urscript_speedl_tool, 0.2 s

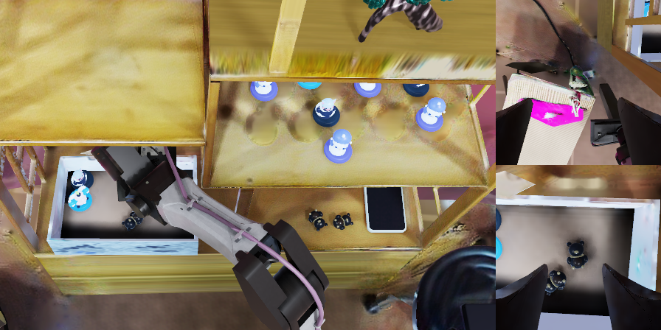R -88 1067 477, -6 77 64, 100 0 9, 56. L -410 858 376, 2 89 45, 100 -3 1, 87. Camera 1166, 8 90 44, 100 -9 0

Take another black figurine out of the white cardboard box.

speedl(in_tool([-0.004, 0.000, 0.000, 0.00, 0.00, 0.00]), a=5) # right
rq_move(93) # right
speedl(in_tool([0.000, 0.000, 0.000, 0.00, 0.00, 0.00]), a=5) # left
rq_move(0) # left
